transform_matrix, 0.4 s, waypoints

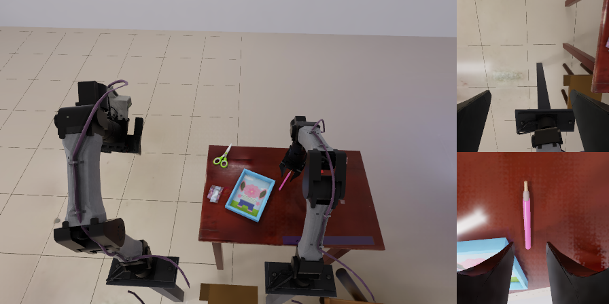R 363 -240 40, -2 0 -100, -50 -86 1, 34. L 271 301 320, 48 1 -88, -2 -100 -2, 87. Camera -169 -35 974, 56 3 -83, 5 -100 -1
right matrix: 0.863 -0.505 -0.022 0.363 -0.505 -0.863 -0.003 -0.240 -0.018 0.014 -1.000 0.040; gripper: 0.034
left matrix: 0.878 -0.019 0.479 0.271 -0.026 -1.000 0.009 0.301 0.478 -0.020 -0.878 0.320; gripper: 0.087

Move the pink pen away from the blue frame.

right matrix: 0.858 -0.514 -0.014 0.367 -0.514 -0.858 0.000 -0.239 -0.012 0.007 -1.000 0.041; gripper: 0.035
